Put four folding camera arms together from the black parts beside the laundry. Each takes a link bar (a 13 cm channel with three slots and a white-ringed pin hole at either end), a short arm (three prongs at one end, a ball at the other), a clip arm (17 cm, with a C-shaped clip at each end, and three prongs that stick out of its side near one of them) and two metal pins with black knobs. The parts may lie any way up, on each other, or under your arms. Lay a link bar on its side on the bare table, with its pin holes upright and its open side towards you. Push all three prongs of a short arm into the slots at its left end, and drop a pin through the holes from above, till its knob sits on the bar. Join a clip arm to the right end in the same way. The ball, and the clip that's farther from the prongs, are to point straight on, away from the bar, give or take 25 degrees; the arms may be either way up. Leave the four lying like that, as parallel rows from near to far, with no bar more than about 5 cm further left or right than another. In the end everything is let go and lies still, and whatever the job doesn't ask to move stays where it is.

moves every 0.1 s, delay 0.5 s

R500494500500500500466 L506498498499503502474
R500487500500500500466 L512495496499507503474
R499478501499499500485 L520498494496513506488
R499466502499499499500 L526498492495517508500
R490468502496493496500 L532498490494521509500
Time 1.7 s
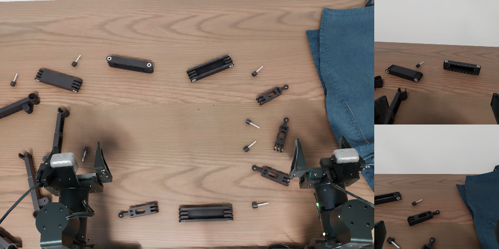C570 R566683307497508600600500503092 L437682305496514599600494505091

R482477502492488494500 L534496489495523509500
R476484503489483492500 L534496489496523509500
R475484503490481492500 L534498488495524510500
R472482503491479492500 L533500487495524510500
R471482503491478492500 L532500487495524509500
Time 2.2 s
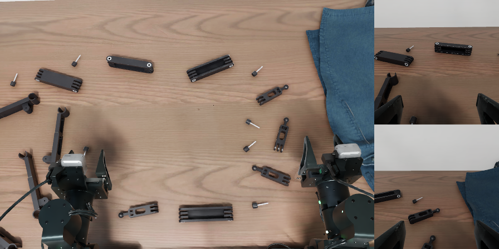C570 R566680307496514599600501504058 L441689303505527596600497495065

R470482503492477493500 L532500486496524509500
R469482503492476494500 L532500485496524508500
R469483503493475495500 L530500485497524508500
R468482503493475496500 L529499485497524508500
R468483502494475498500 L529500484497524507500
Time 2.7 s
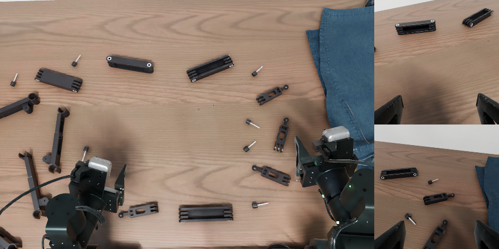C570 R560679308481537591598496522058 L453695298527543586595504468065

R468482503494475499500 L529500484497524507500
R468483503494475500500 L528500485497524506500
R468483503495474501500 L527499485498524506500
R468484502495474503500 L527498486499524505500
R467482502495474504500 L528496486499524503500
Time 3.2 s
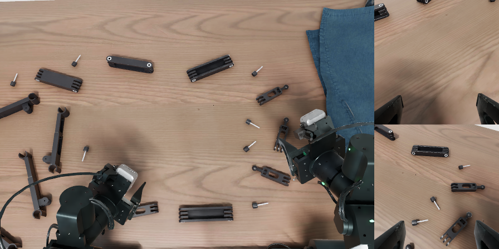C570 R550679309462557573588498547058 L463701292545557569580507441065

R466482503495474506500 L528496486499524503500
R465483503495475507500 L529497486499524502500
R465484502495476509500 L529497486499524502500
R465484502495476510500 L528498485498524502500
R465484502494477512500 L528497486498524501500
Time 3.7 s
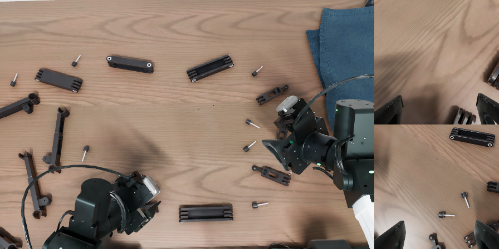C570 R541679309445569546571511569058 L473707284556569546559506419065

R464484502494478513500 L528497486499524500500
R463485500493479515500 L531495486500525498500
R462485499493479517500 L533494485501527496500
R463488498496484516500 L526491491502520495500
R467490498500490514500 L518488497502513495500
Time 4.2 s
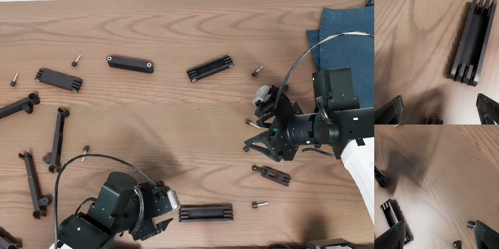C570 R530679310431571515548530582058 L481712277560577521532501405065

R472490495501494511500 L513487501503507495500
R476492495500496509500 L511487503503505495500
R480496493497498507500 L510488502502504495500
R484498493496498506500 L510488503502504495500
R486498493496499505500 L508490503502503496500
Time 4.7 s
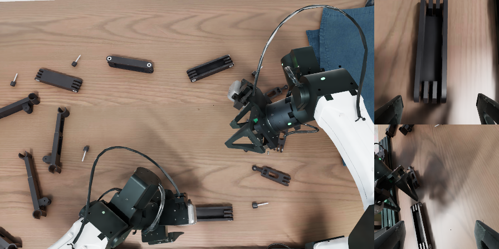C570 R518679309422562488524547585058 L489716271560580500506496400065

R486497494497499505500 L505494502501502498500
R486498493497498505500 L502498500
R487497493497498505500
R490497494497499505500
R493496495497499504500
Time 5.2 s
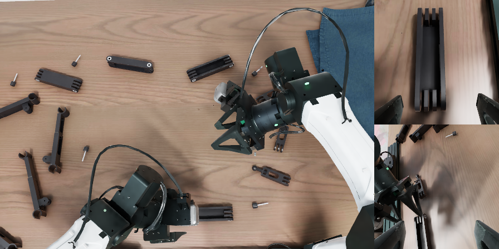C570 R511678309419557486517547587058 L491713271563578499502497400065

R494496495498499503500
R494495496498499503500
R494495496498499503500
R495495496499499504500
R496496497499499503500
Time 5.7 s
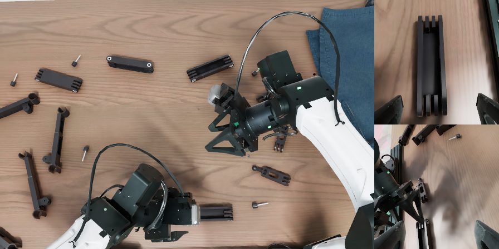C570 R508679308418555484516548586058 L492712271564577498500498400065

R497497498
R498497499
hold
hold
hold
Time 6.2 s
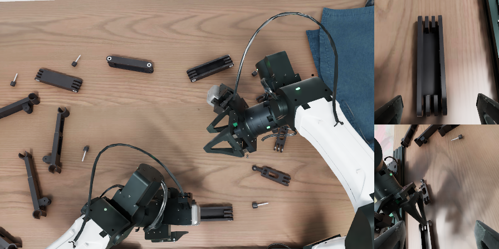C570 R507679307417553483515550585058 L492712271564577498500498400065

hold
L503503504
L507506507
L505513502499500502500
L501516496497500503500
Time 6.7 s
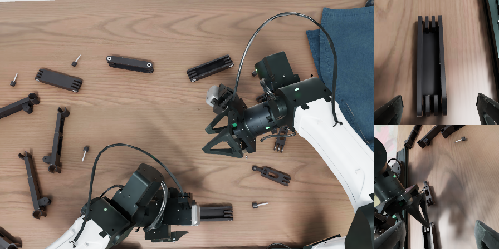C570 R506678307416552482514551585058 L492712271564577498500498400065

L499518495497499503500
L498520495497498504500
L497523494497498504500
L495523493496498504500
L493520493496498505500
L494516495497497504500
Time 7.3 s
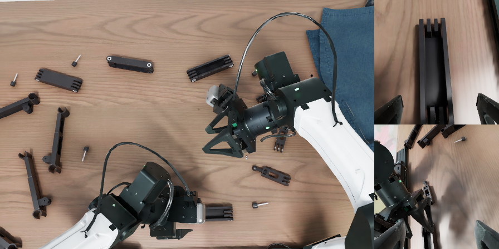C570 R506678307416552482514551585058 L495715273564577497498498400065

L496513498499497502500
L497513499499497501500
L496514498499497502500
L495513496498497502500
L492511495498497503500
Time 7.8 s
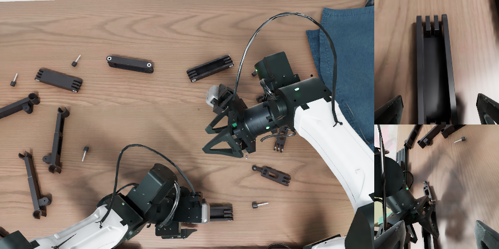C570 R506678307416552482514551585058 L497720273564577497497498400065

L491510494497498504500
L491510494498498504493
L491509494498498503493
L491509494498498503486
L493507496498498502486
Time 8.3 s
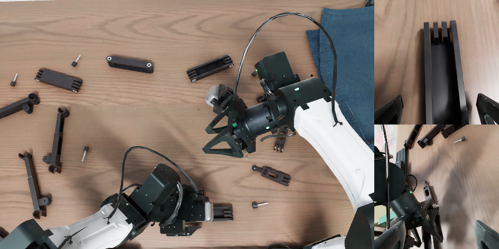C570 R506678307416552482514551585058 L500721275566575499498501400065

L497503499499499501486
L498502500499499501486
L498502500500499501486
L499501500500500501486
L498502499499500501486
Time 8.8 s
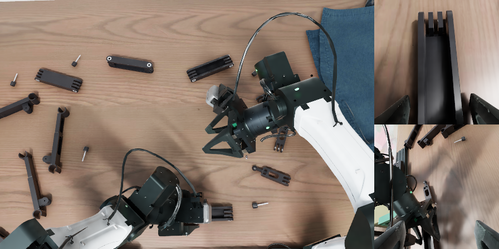C570 R506678307416552482514551585058 L498723273565576499499499400050

L499502499500500501493
L499501499500500501493
L499502499500500501493
L499501499
hold
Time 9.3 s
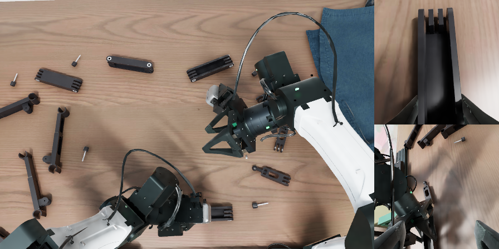C570 R506678307416552482514551585058 L498723273564577499500499400033

hold
R488508497 L502490503502500498490
R475515495 L506479507505500495490
R480516490496500499500 L508478509506500494490
R493516488491502497500 L510473510506500493490
R502512494493503497500 L510470509505501494490
R503510495496502498500 L509461514506499492490
R503510495497501498500 L510452520508498490490
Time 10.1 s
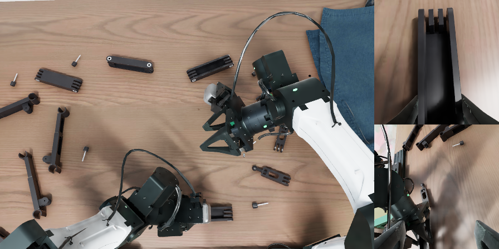C570 R503678308416551484512546588058 L497723273564577499500499400033

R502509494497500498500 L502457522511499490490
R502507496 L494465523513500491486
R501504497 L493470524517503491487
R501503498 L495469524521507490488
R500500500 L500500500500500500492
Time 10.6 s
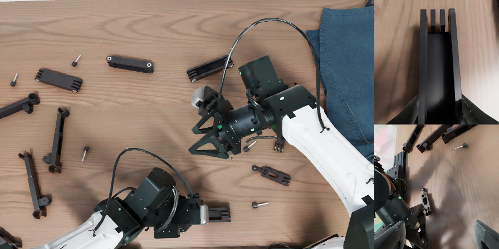C570 R499680307416551483513549586058 L496717273564577501501500400032

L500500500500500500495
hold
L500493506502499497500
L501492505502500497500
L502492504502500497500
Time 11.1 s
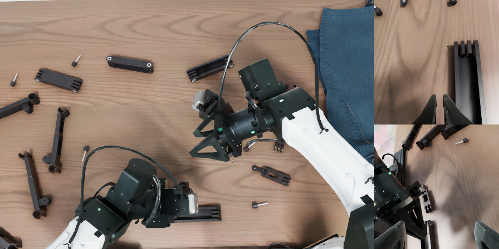C570 R500682306416552483513550585058 L492709281568572515506514401005

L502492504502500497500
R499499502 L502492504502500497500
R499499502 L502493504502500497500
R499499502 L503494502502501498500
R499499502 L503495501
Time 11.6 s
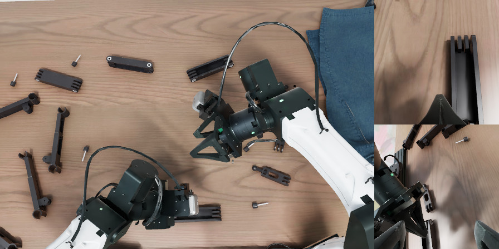C570 R500682305417552482514551585058 L491711279566574513506512401000

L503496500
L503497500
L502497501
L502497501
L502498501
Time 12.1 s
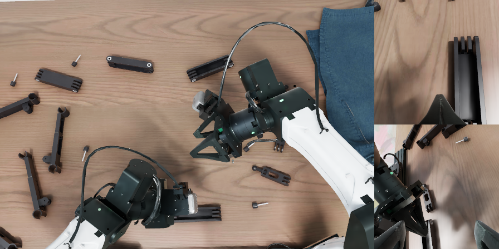C570 R500682305417552482514551585058 L491710280566574514507513401000

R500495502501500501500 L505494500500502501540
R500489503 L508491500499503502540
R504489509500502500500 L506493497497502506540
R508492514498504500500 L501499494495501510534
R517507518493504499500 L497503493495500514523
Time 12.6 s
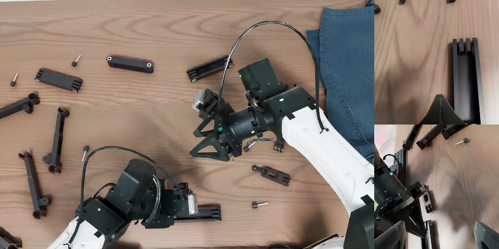C570 R500681306417552482513550585058 L491710280567573514507513401000

R526518520489504498500 L495504496495499515506
R530525518487502501500 L495504498497498514500
R529523515489501504500 L495504499498497513500
R524518512492500506500 L495504499498497511500
R515508509497500507500 L496503501499497508500
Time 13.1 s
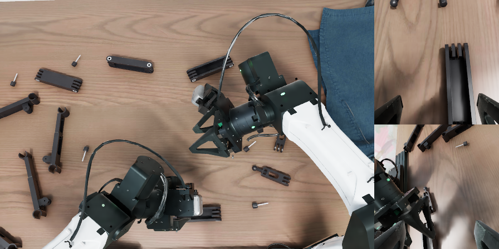C570 R500679307417553482514552584058 L493707278563577508502509400069

R501503502501499507500 L494504501499497509500
R492500497502498507500 L493504499498497509500
R489501493499499507500 L493504499499497509500
R489504490498499506500 L494504500499497508500
R490505488496500505500 L494504501499497508500
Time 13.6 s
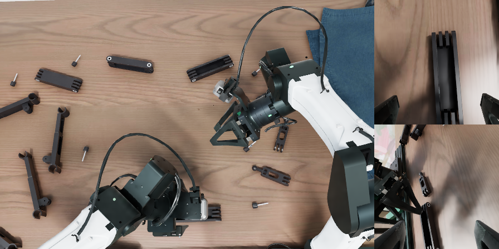C570 R512690312418551473520568570058 L492707275551586503499504400073

R492505488495500504500 L494504501499497507500
R493503489494501504500 L495503501500497507500
R493503489494501504500 L495503500500497507500
R493503489494501503500 L495503500499497507500
R495502490495501503500 L495503501499497506500
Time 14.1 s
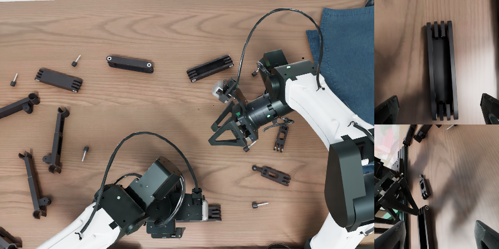C570 R510691313416548473514567573058 L490708274544590501499501400073

R498501492495501502500 L496503502500497504500
R500500493496501502500 L497502502501498503500
R500500494496501502500 L497502502500498503500
R500500494496501502500 L497502501500498503500
R500500494496501502500 L497502501500498503500
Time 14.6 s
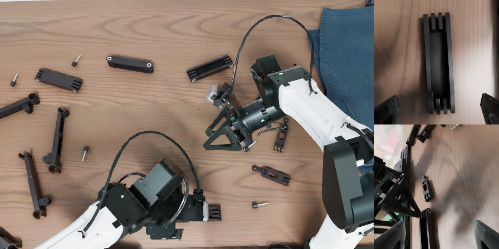C570 R507692311416545471512568573058 L489708273539592500499500400073

R500500494497501502500 L498502501500498503500
R500499496 L499501501
R500498499
R500497501
R500498501
R500498501
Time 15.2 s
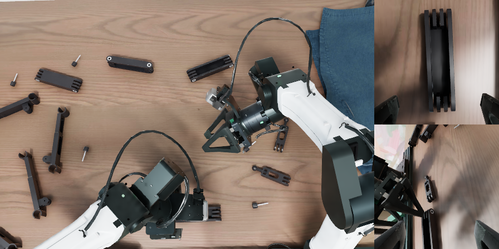C570 R506693309415543470511570571058 L489709274537593500501500400073

hold
hold
hold
hold
hold
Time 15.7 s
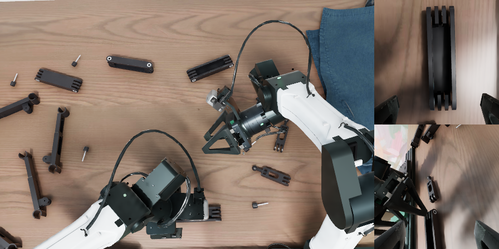C570 R506693309414542470511571569058 L488709274536593501502500400073

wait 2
L499508498499500501500
L499515496498500502500
L497520494497500503500
L492524490496500504500
L491526490496500504500
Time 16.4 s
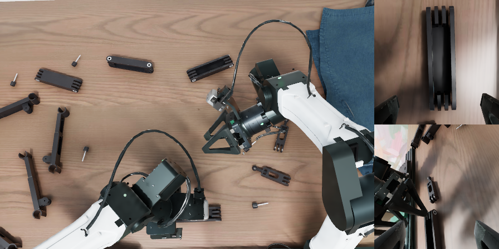C570 R506693309414542470510571570058 L488709274536593501502500400073

L494525492497500503500
L495523493498500503500
L494521493498500503500
L494518494
L495516496499499501500
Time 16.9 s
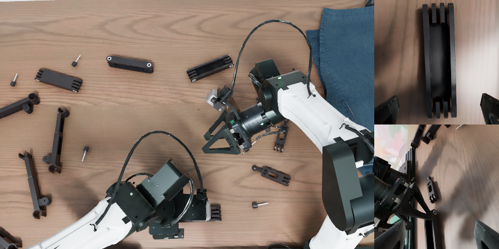C570 R506693309414542470510571570058 L489713273534594499501498400073

L496514497
L496514497500499501500
L497514497500499500500
L495513496
L493511495
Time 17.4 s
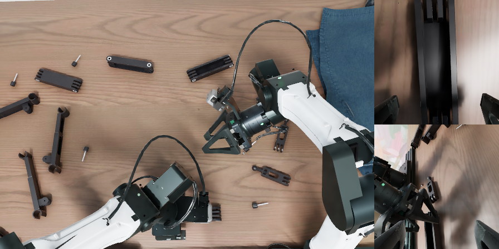C570 R506693309414542470510571570058 L490719273533594498500498400073

L492509494
L493508495
L493508495
L493508495
L494506496
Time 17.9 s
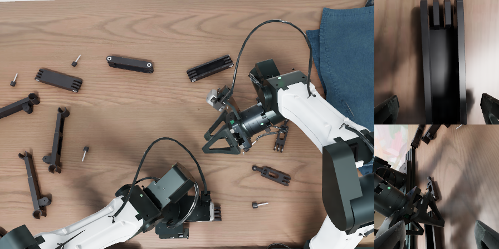C570 R506693309414542470510571570058 L492721274536593500501499400073

L496503498
L498501499
hold
hold
L499501500500500500493
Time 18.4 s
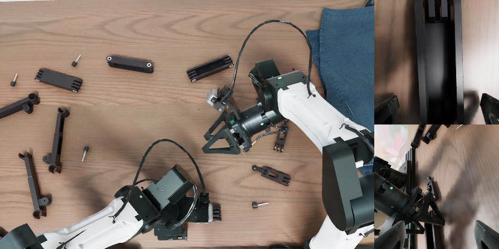C570 R506693309414542470510571570058 L491722273535594499501499400073

L499501500500500500493
L499501499500500500486
L499501499500500501486
L499501499500500501486
L499501499500500501486
L499501499500500501486
L499501499500500501486
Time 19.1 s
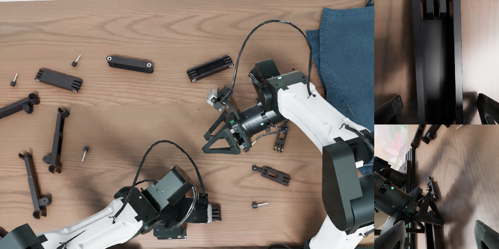C570 R506693309414542470510571570058 L490723273535594499501499400061

L499501500500500501486
L499501500500500501486
L499501500500500501493
R488506495 L502494502501500499493
R476512490499500499500 L505486504502500497493
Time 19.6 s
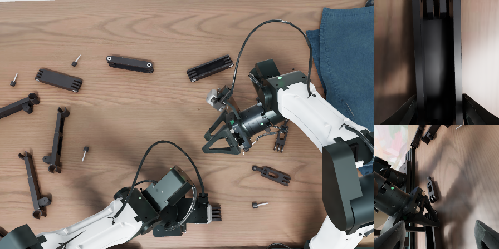C570 R506693309414542470510571570058 L490723273535594499502499400036

R479509487495500498500 L507478506503500496490
R489504489492501497500 L510471509504500495490
R498501497494502498500 L512462514507499492490
R499500499497501499500 L514455519509498489490
L507460522511499489490
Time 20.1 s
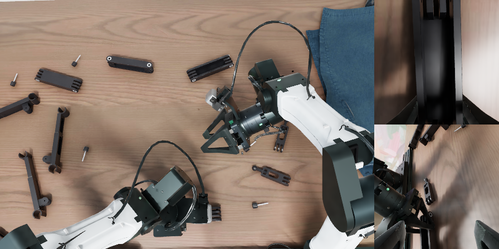C570 R504694309414542472509567573058 L490723273534594499502499400033

L498469524512500491490
L496474528516503492490
L497476531520506492490
L497480531522508493490
L494483530522508495490
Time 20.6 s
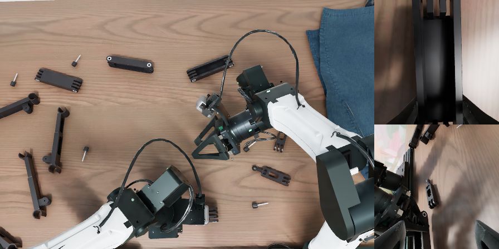C570 R500696307414543470511571570058 L488716272534594501503500400032

L493484529522508497490
L493483529522508498490
L494483529522508499490
L493483528523507500490
L493483528523507501490
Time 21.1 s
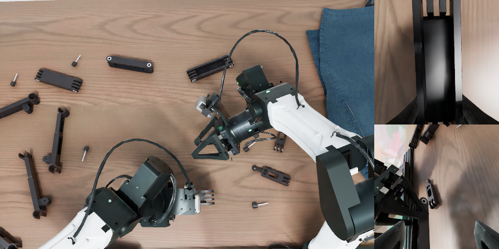C570 R500696306414543470511571569058 L485709282542589518502519402032

L493483527522506502490
L495486520517505502490
L496485517515504502490
L498484517514503501490
L498482518514502500490
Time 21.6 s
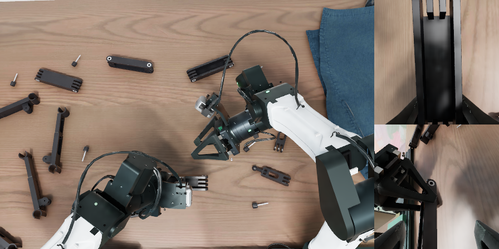C570 R500696306415543470511571569058 L482706292545581537496543410032

L498485513511502500490
L498486512510502500490
L499485513510502499490
L499484514511501499490
L499485513511501499490
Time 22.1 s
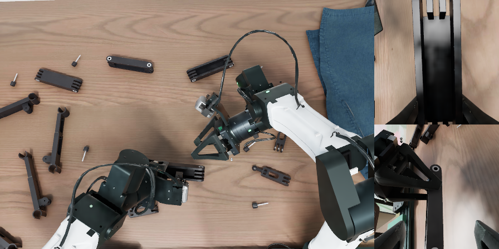C570 R500696306415543470511571569058 L481703298544575549491558419032

L499486512510501500490
L499487510508501499490
L499487509507501499490
L499489507505501498490
L500489506505500498490
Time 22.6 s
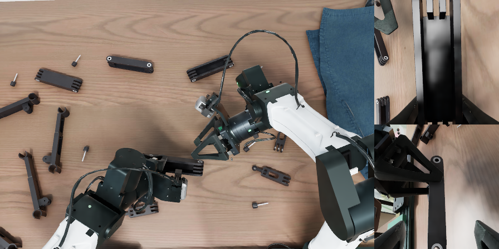C570 R500696306415543470511571569058 L480702301544572554489564424032

L501489506505500498490
L501488506505501498490
L501490504504501498490
L501492503
L502495502
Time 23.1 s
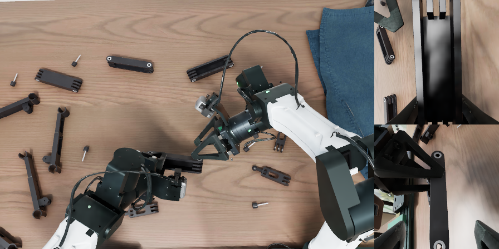C570 R500696306415543470511571569058 L480701302544570557487567427032

L502497501
L502498500
L502498500
hold
hold
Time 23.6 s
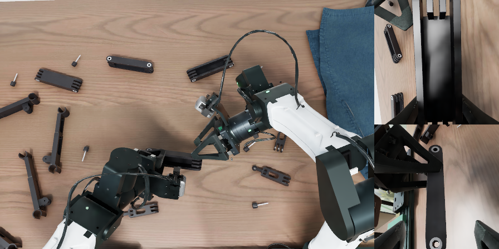C570 R500696306415543470511571569058 L480699304544567560488570430032

hold
hold
hold
hold
hold
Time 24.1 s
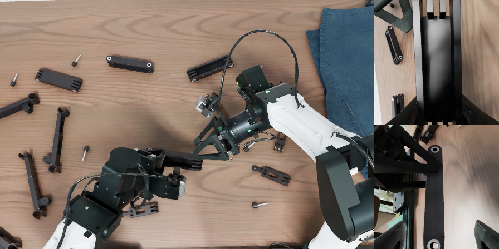C570 R500696306415543470511571569058 L480699304545567559488570430032

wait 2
R495500496
R491501492
R490502491
R492502491498502498500
R494503494498502498500
R495503494497502498500
R495505495497502498500
R494505495497502498500
R494505495497502498500
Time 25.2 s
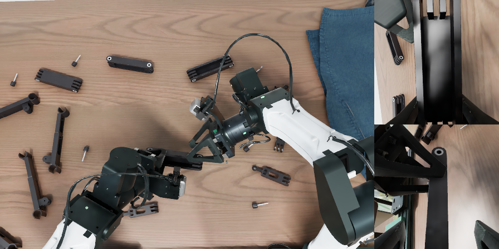C570 R497696305414542470509569571058 L480698304546566559488571430032

R495505495497502498500
R498504495497502498500
R497504496
R496504497
R497503497
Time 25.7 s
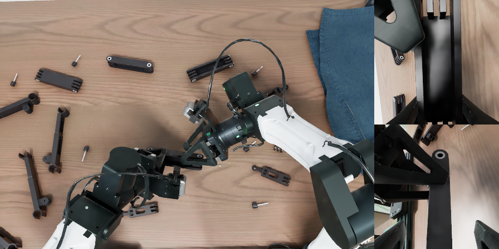C570 R493697304414542471510570571058 L480698304546566559488571430032

R500504497
R501503498
R501503498
R501503498
R502503498
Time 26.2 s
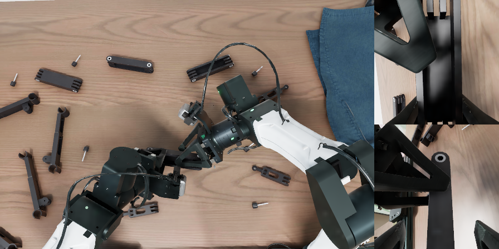C570 R491698303414542471511570570058 L480698304546566559488571430032

R502501499
hold
hold
hold
R500500500501500501493
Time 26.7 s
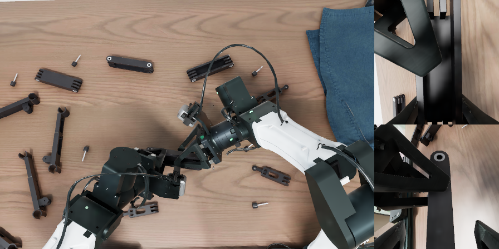C570 R491699303415543471512571569058 L480698304546566559488571430032

R500501500501500501493
R500500500500500500486
R500500500500500500486
R500499500500500500486
R500499500500500500486
